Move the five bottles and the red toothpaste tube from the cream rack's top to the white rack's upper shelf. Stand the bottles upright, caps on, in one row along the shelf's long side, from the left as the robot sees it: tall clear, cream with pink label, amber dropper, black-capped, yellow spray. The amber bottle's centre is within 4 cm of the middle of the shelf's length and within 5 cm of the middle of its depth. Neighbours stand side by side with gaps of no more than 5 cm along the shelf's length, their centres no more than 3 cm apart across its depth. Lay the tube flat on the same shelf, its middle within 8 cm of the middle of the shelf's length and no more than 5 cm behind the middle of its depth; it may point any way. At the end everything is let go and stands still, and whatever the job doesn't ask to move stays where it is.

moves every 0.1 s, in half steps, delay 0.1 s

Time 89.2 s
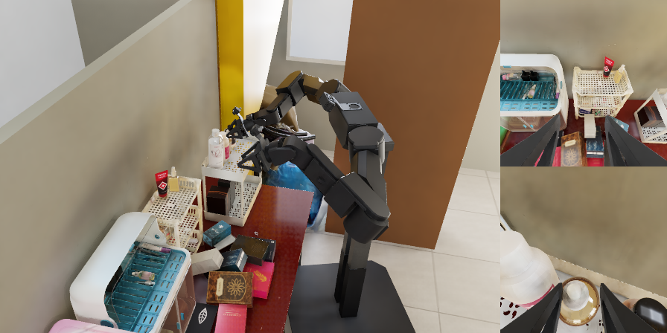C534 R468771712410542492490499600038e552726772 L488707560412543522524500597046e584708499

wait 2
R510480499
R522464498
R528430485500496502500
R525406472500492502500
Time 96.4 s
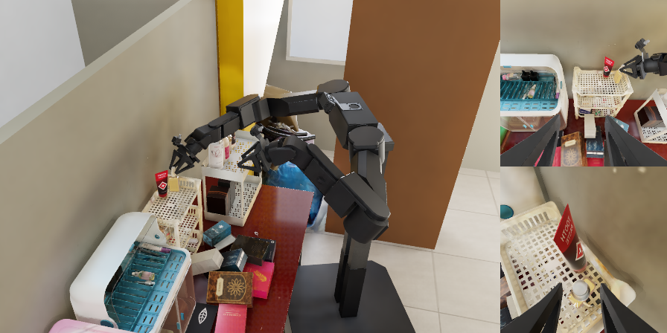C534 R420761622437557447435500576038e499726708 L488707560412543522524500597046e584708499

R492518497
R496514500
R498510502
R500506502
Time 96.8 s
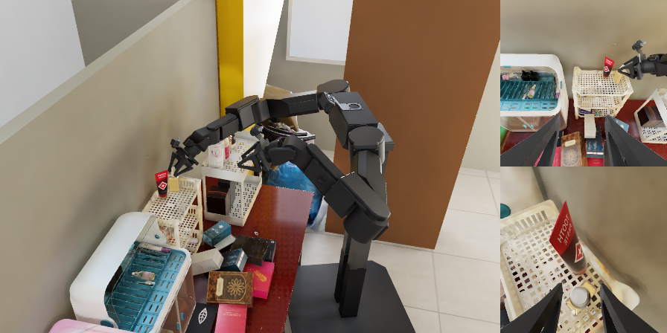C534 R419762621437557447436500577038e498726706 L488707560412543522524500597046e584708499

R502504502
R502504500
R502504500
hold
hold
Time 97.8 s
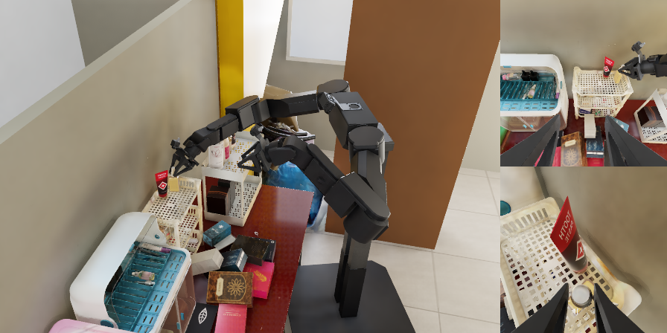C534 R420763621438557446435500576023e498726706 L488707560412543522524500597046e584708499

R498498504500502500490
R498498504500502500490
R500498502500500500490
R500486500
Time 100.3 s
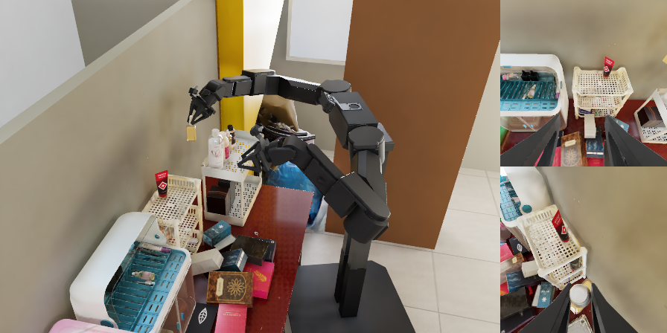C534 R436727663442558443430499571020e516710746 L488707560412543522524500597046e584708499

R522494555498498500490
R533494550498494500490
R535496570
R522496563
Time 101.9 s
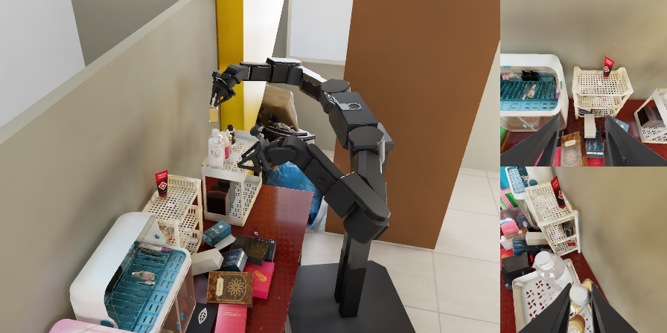C534 R457728704447558438424499565020e549709772 L488707560412543522524500597046e584708499

R522498559498504500490
R530502557
R534508578498502500490
R521502569498506500490
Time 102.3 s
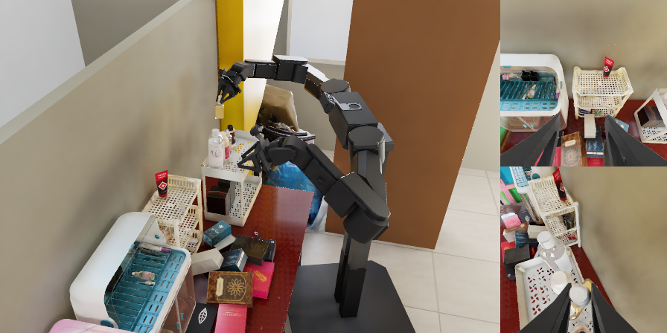C534 R463730714448558437423499563020e557708775 L488707560412543522524500597046e584708499

R520504562498506500490
R532510556
R538518574
R534532578500506498490
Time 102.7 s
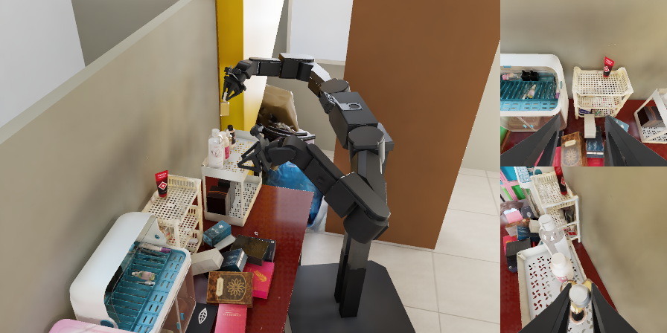C534 R469731724448557436422499563020e565706777 L488707560412543522524500597046e584708499

R528548561
R520548542
R517554532
R511560525
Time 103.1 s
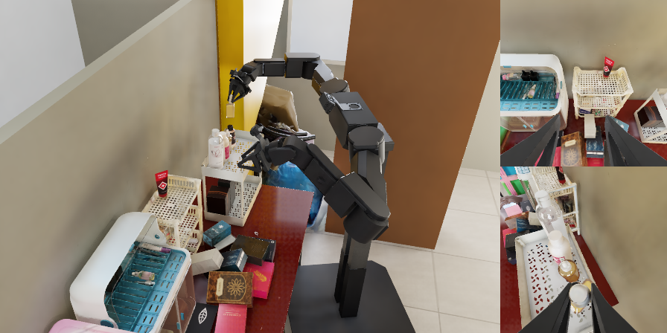C534 R473739732448556436422499563019e571705778 L488707560412543522524500597046e584708499

R515578526500502496490
R512554521
R506548521
R502548516
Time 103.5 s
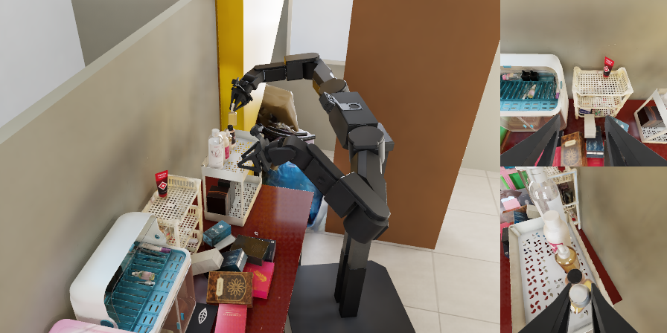C534 R475751734448556436422500562019e570705778 L488707560412543522524500597046e584708499

R507560515
R505552513
R499532508
R498526504
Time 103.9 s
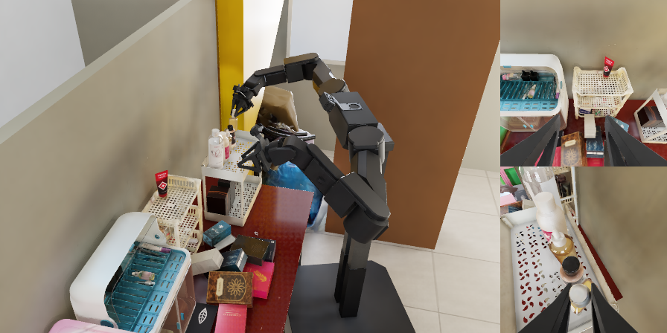C534 R476760737448557436423500563019e570706778 L488707560412543522524500597046e584708499

R498526500
R498526498
R498522498
R498520500
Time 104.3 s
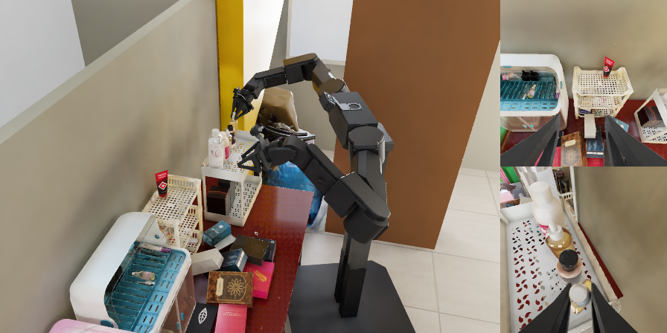C534 R476764737447557437423500564019e569706778 L488707560412543522524500597046e584708499

R498520500
R498522498
R496518498
R498512498
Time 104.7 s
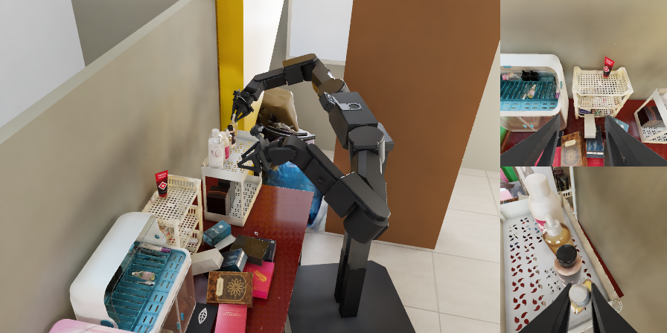C534 R476767737447557437423500564019e568707778 L488707560412543522524500597046e584708499

R496506498
R498504500
R498504498
R498504498
R498502498
hold
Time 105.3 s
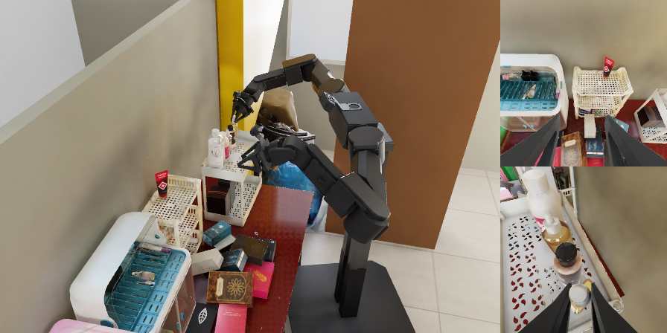C534 R476768737447557437423500564019e567707778 L488707560412543522524500597046e584708499

hold
hold
R500508502
R502514502
R502518500
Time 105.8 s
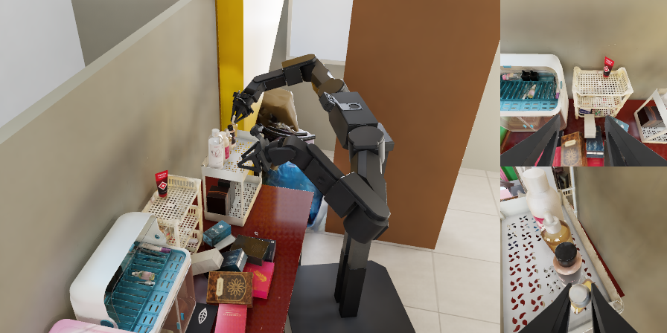C534 R476769737447557437423499564019e567707778 L488707560412543522524500597046e584708499

R504520500
R502520500
R502518500
R502510500
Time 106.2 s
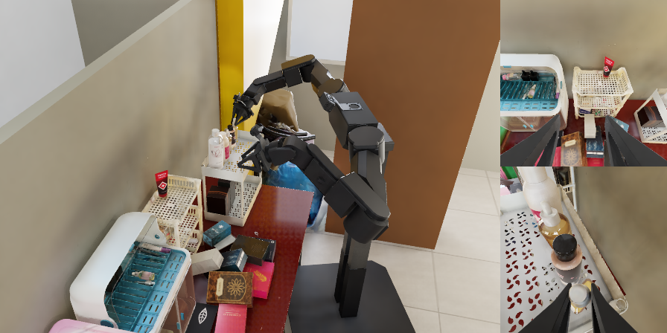C534 R476772737447557437423500564019e566708778 L488707560412543522524500597046e584708499

R502510500
R502514500
R502514500
R502512498
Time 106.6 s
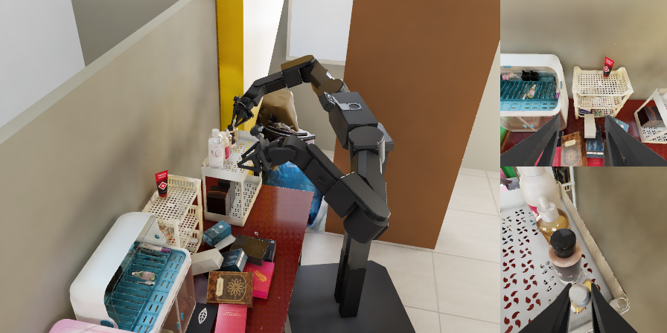C534 R476774738447557437423499564019e566709777 L488707560412543522524500597046e584708499

R500510500
R500510500
R502510500
R504508498
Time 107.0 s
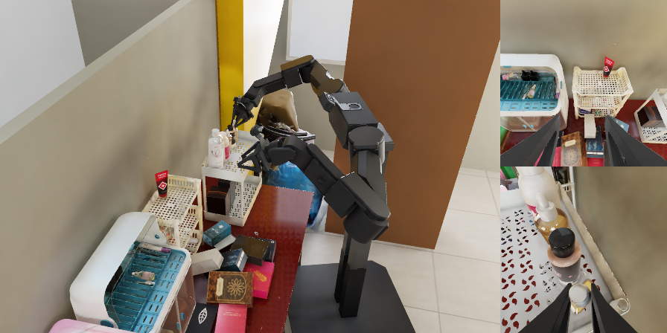C534 R476775738447556437423499564019e565709777 L488707560412543522524500597046e584708499

R504508498
R504508498
R504508498
R504508498
R504508498
R504508498
R502502498500498498516
R502496498500498498516
R500494500500500498512
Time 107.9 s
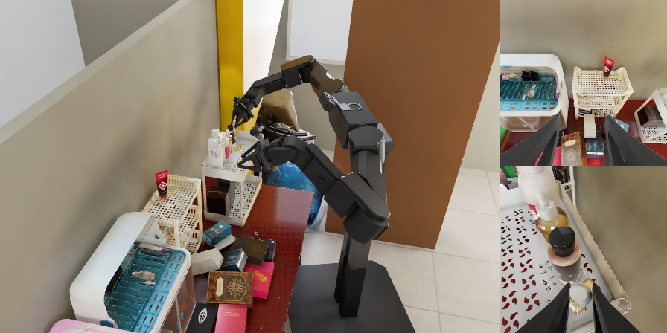C534 R477776738448557437423500564027e565709777 L488707560412543522524500597046e584708499

R494484501
R494482501
R494482501
R494482501
R494484501
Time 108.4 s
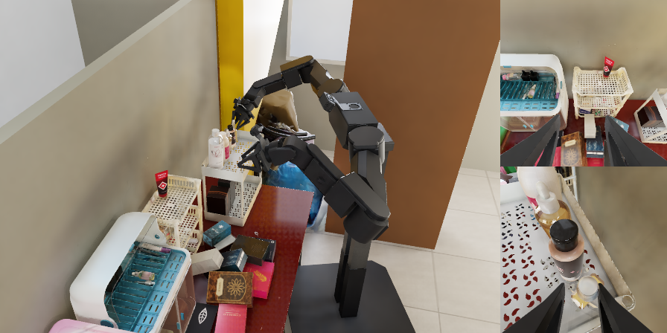C534 R477777738449559437423500563033e565709777 L488707560412543522524500597046e584708499

R496486502
R498490502
R498492500
R498494500
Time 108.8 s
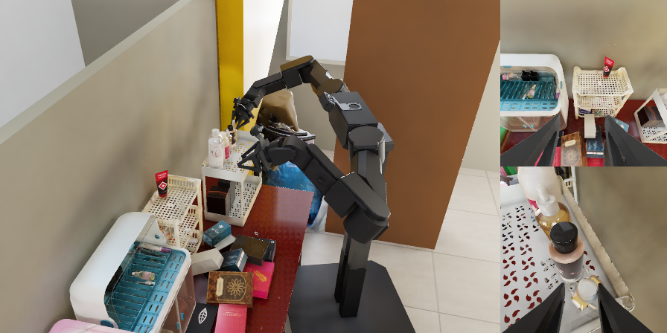C534 R477776737449558437423501564033e565709777 L488707560412543522524500597046e584708499

R498496500
R498496502
R498496500
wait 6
R505482507
R509464513
R499438508
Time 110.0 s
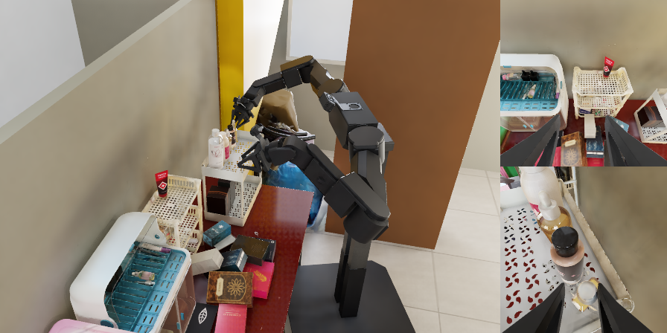C534 R477774737449558436423501563033e565709777 L488707560412543522524500597046e584708499

R490424495
R468420456500496504534
R451426431500496504534
R448444420500496504520
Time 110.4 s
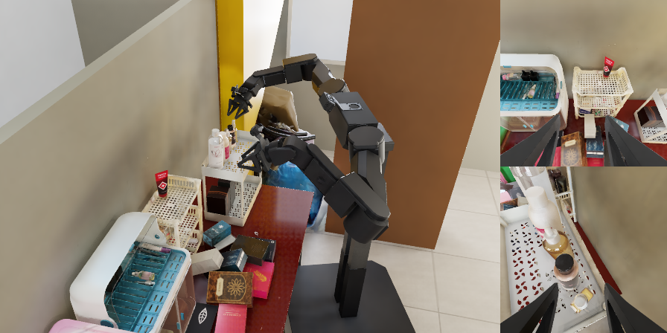C534 R474761738448559438424501565047e568706778 L488707560412543522524500597046e584708499

R457462409498490504500
R466472420498492500500
R474478445
R472476441498494502500
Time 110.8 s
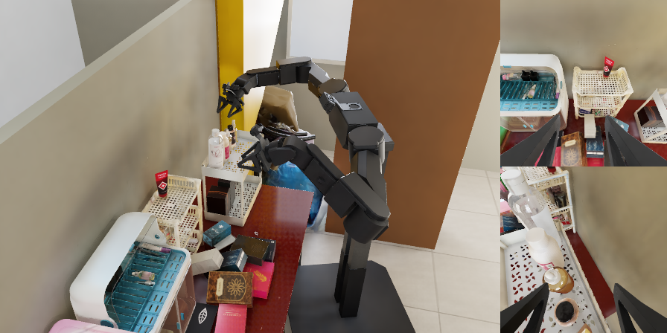C534 R464752725447558438424500565066e560709776 L488707560412543522524500597046e584708499

R469480434
R464474420
R477480431498494502500
R479484435
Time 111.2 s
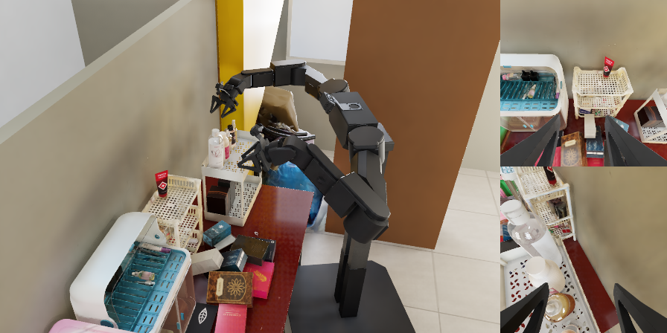C534 R457747715447558438424500565066e553711773 L488707560412543522524500597046e584708499

R473484435
R467478416498494502500
R477484429498492502500
R481490436
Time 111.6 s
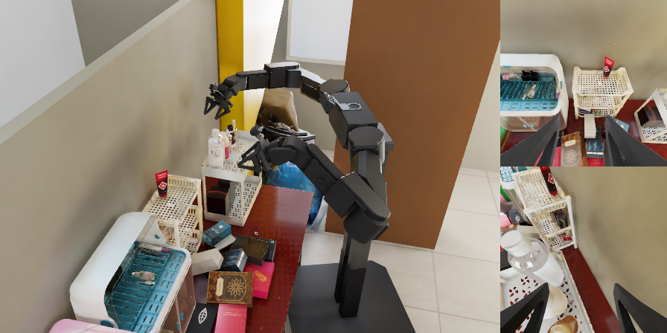C534 R451744704447558438424500565066e545713770 L488707560412543522524500597046e584708499

R474490437500502500500
R469486416
R484488426498494502500
R483492430498502504500
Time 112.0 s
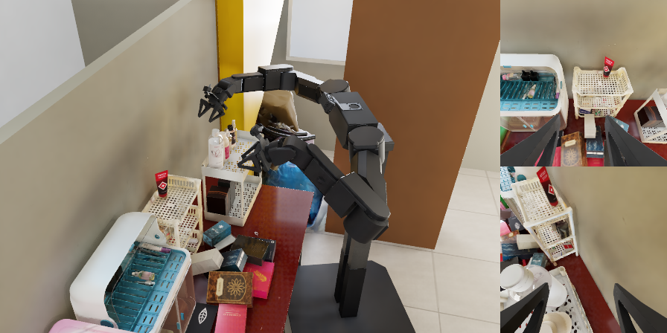C534 R446741693446557438425501566066e537714765 L488707560412543522524500597046e584708499

R479496433499510506500
R483496412499506508500
R493496415499500506500
R496500421500502504500
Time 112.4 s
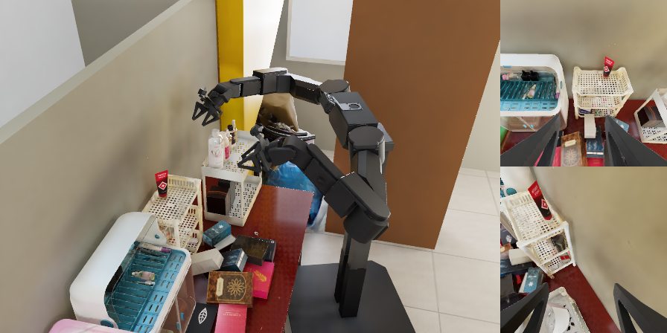C534 R440740683439554443432500573066e530716760 L488707560412543522524500597046e584708499

R487502428499512506500
R490504406497512508500
R501508412
R507520416500502504500
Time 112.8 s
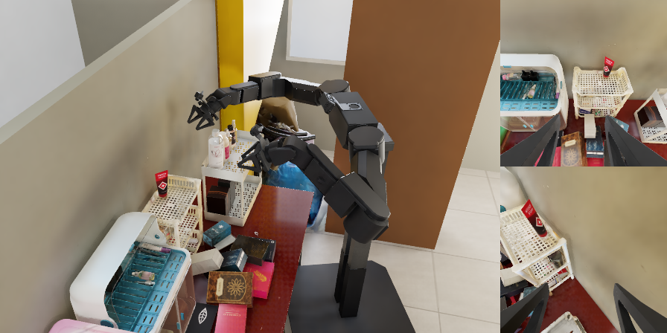C534 R436738671430550449440498580066e522718753 L488707560412543522524500597046e584708499

R495524429499516506500
R502526406498512504500
R512532409500502502500
R511538419500506502500
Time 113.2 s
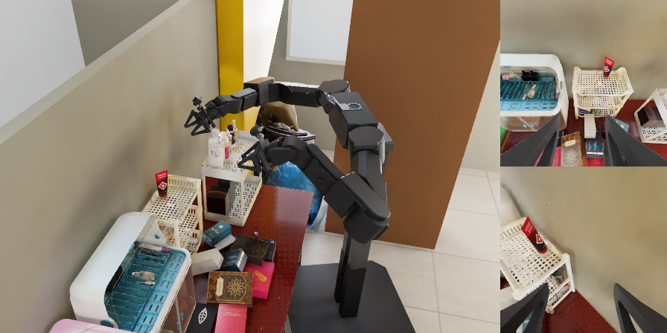C534 R433737659422545457450497587066e514720743 L488707560412543522524500597046e584708499

R503540430500516502500
R506542408498512502500
R511540413498504502500
R505544428500508500500
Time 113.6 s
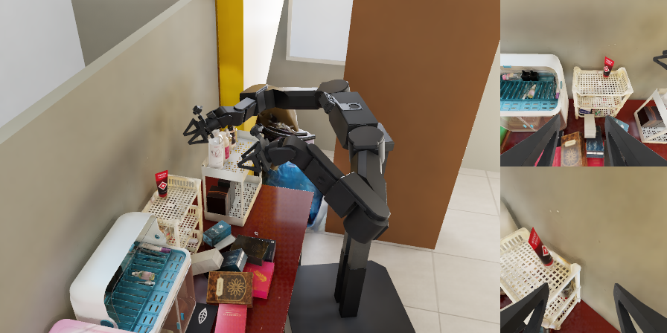C534 R433739646416540464460497592066e506724730 L488707560412543522524500597046e584708499

R494546441500518502500
R494548425500518504500
R506548422500508500500
R503550430500508498500
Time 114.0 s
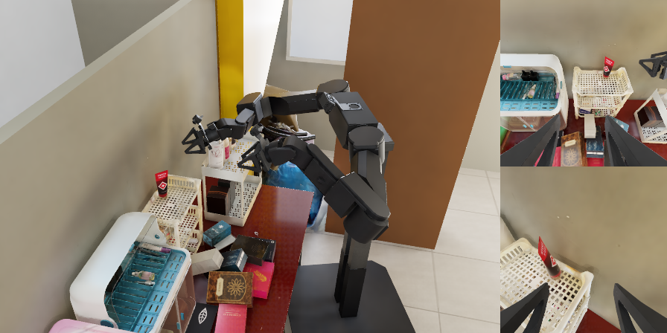C534 R432743634411536473471498596066e501728715 L488707560412543522524500597046e584708499

R490548443500516502500
R489554434500518502500
R503552432500510500500
R499548448502508500500
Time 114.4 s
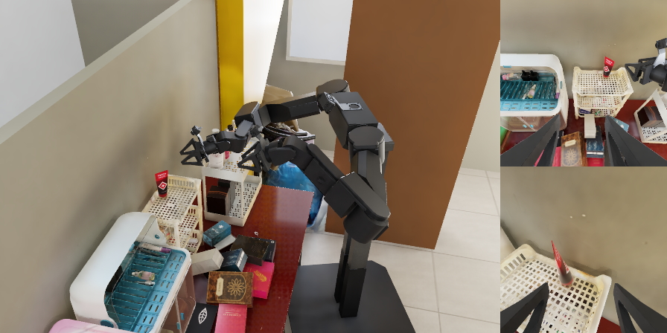C534 R430747623407533482481500598066e498732699 L488707560412543522524500597046e584708499

R487544468502510500500
R485546474502510498500
R495544469500506498500
R499536472
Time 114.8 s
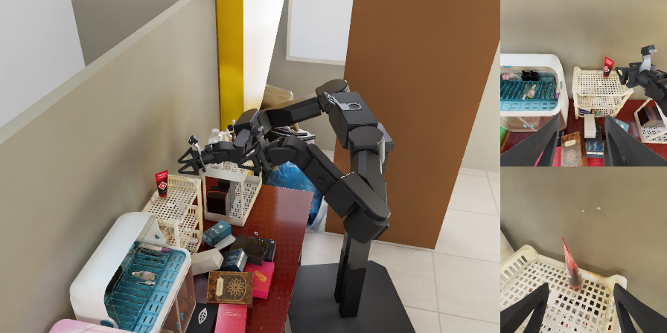C534 R427752616406531487486499599066e498735689 L488707560412543522524500597046e584708499

R498532480500504498500
R498528484
R504526484502502498500
R501526486502502498500
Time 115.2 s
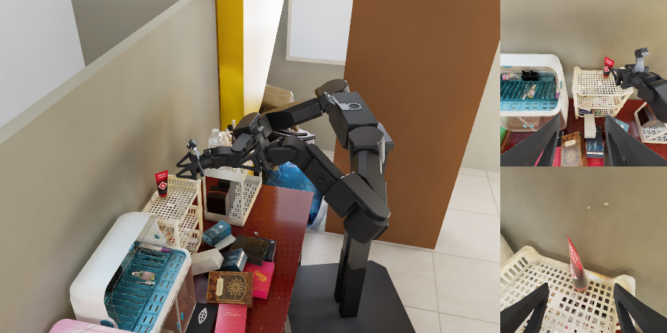C534 R426754614405531489488500599066e499737684 L488707560412543522524500597046e584708499

R499528488500502500500
R497532488
R501532488
R505526492
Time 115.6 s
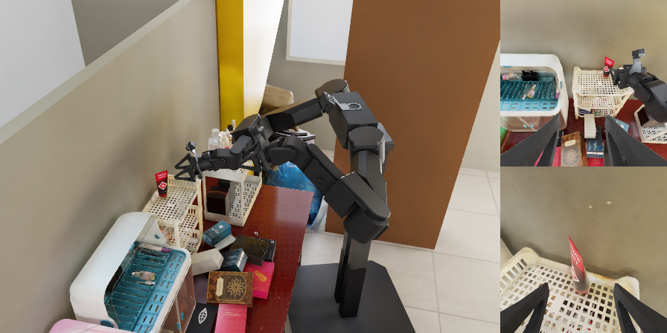C534 R424755613405529490489500599066e499738682 L488707560412543522524500597046e584708499

R507520491
R507520491
R509520491
R509520491
R507516491
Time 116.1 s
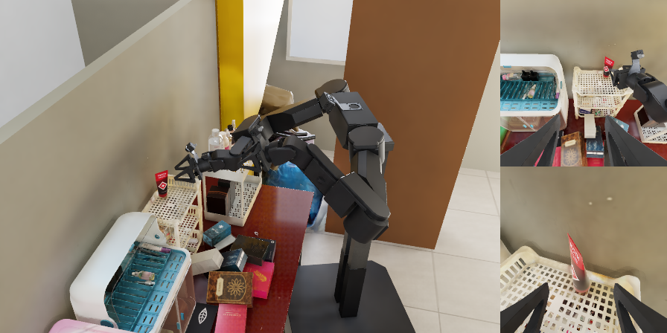C534 R424756613405530490490500599066e499738682 L488707560412543522524500597046e584708499

R502508496
hold
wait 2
R486512499
R470522497
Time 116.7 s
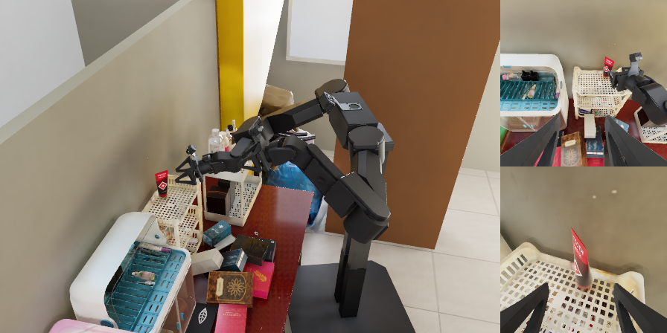C534 R425758611405530489489500599066e500740680 L488707560412543522524500597046e584708499

R458536500
R454542501500506496500
R469532507501506494500
R475528505500504496500
